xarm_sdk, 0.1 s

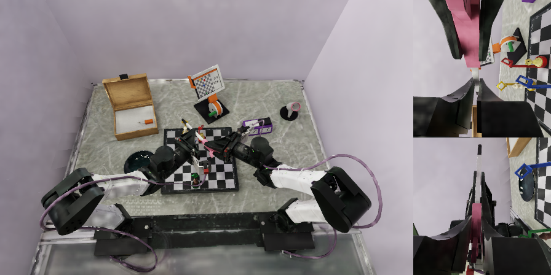R 244 -18 213, 56 82 -9, -15 0 -99, 14. L 296 36 204, 71 -70 -9, -14 -1 -99, 7. Camera -173 22 953, 52 -4 -86, -4 -100 2
right.set_servo_cartesian([243.7, -18.3, 212.8, -95.0, 7.3, -34.7])
right.set_gripper_position(138)
left.set_servo_cartesian([296.2, 36.5, 204.5, -95.4, -6.1, -133.8])
left.set_gripper_position(72)

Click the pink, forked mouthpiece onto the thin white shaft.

right.set_servo_cartesian([243.9, -18.0, 212.4, -95.1, 7.3, -34.9])
right.set_gripper_position(0)
left.set_servo_cartesian([296.1, 36.4, 204.7, -95.4, -6.1, -134.1])
left.set_gripper_position(0)
